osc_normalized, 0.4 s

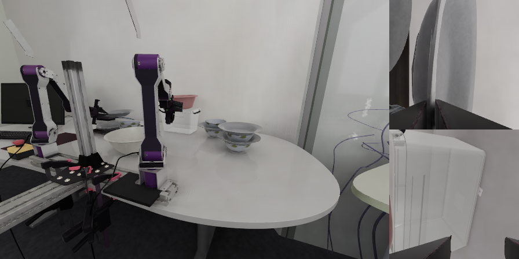R 428 -130 182, 80 22 -56, -54 -14 -83, 34. L 427 404 158, 95 -1 -31, 31 0 95, 3. Camera -372 -583 348, 90 36 -27, 37 -93 0

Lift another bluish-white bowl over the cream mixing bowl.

[0.224, -0.275, -0.008, -0.028, 0.144, -0.153, 0.20, 0.049, 0.270, -0.202, -0.003, 0.098, 0.314, 1.00]
